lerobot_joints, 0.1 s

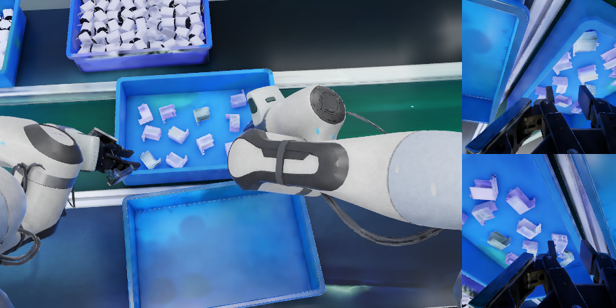R joints 8 11 25 -135 38 166 -69, 502 -17 157, 22 40 -89, -90 43 -3, 33. L joints -39 3 34 -142 -66 143 114, 504 219 155, 22 -54 -81, 91 42 -3, 34. Camera 51 31 1081, 44 -4 -90, -8 -100 0
{"right_j1.pos": 8.2, "right_j2.pos": 10.7, "right_j3.pos": 24.8, "right_j4.pos": -135.2, "right_j5.pos": 38.2, "right_j6.pos": 166.2, "right_j7.pos": -68.9, "right_grip.pos": 38, "left_j1.pos": -38.8, "left_j2.pos": 2.6, "left_j3.pos": 33.5, "left_j4.pos": -141.9, "left_j5.pos": -65.8, "left_j6.pos": 143.4, "left_j7.pos": 114.2, "left_grip.pos": 38}

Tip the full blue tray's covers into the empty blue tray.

{"right_j1.pos": 3.8, "right_j2.pos": 16.5, "right_j3.pos": 27.5, "right_j4.pos": -128.7, "right_j5.pos": 37.9, "right_j6.pos": 157.0, "right_j7.pos": -86.4, "right_grip.pos": 39, "left_j1.pos": -34.8, "left_j2.pos": 11.1, "left_j3.pos": 34.1, "left_j4.pos": -134.7, "left_j5.pos": -63.8, "left_j6.pos": 128.4, "left_j7.pos": 130.7, "left_grip.pos": 38}
